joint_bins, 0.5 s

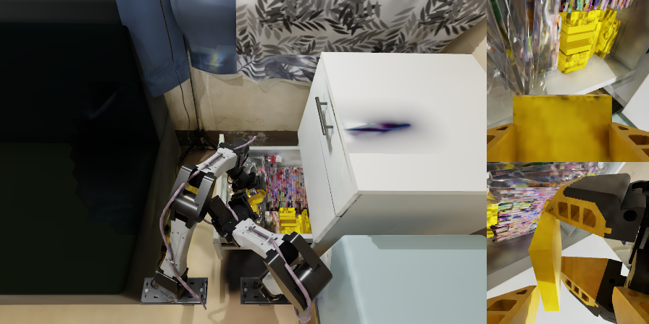R joints 42 77 31 -16 54 -80, 281 -88 426, 75 -41 -52, 66 46 59, 50. L joints -26 127 95 -61 39 -26, 324 -110 377, -31 -55 -78, 12 -83 54, 60. Camera -117 -44 1299, 54 -2 -84, 0 -100 2

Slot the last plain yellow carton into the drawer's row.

127 128 127 129 128 127 0 128 127 127 127 128 128 129
